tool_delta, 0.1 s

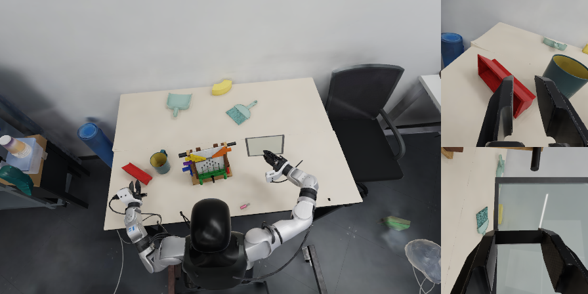R 177 923 467, -69 16 71, -15 -99 8, 40. L -404 991 372, -19 16 97, 94 -24 22, 21. Camera 1110, -2 88 48, 100 2 0

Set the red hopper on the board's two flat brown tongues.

R501504496510507483460 L493488507506495479499
